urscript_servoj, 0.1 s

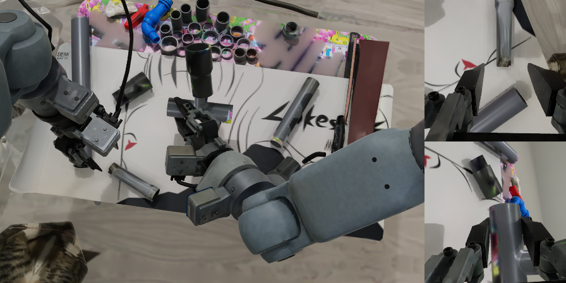R joints -145 -72 69 108 69 -24 57, 572 9 79, 86 30 -42, 48 -19 86, 33. L joints 131 68 -64 -70 -46 -25 62, 515 143 78, -20 -21 -96, -71 71 -1, 44. Camera 171 41 1043, 32 -7 -94, -22 -97 0
servoj([-2.5350, -1.2577, 1.2038, 1.8861, 1.2037, -0.4204, 1.0018]) # right
rq_move(173) # right
servoj([2.2833, 1.1798, -1.1182, -1.2212, -0.7978, -0.4420, 1.0754]) # left
rq_move(144) # left

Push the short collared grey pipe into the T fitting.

servoj([-2.5350, -1.2577, 1.2038, 1.8854, 1.2025, -0.4204, 1.0018]) # right
rq_move(255) # right
servoj([2.2968, 1.1827, -1.1149, -1.2246, -0.7863, -0.4385, 1.0514]) # left
rq_move(145) # left
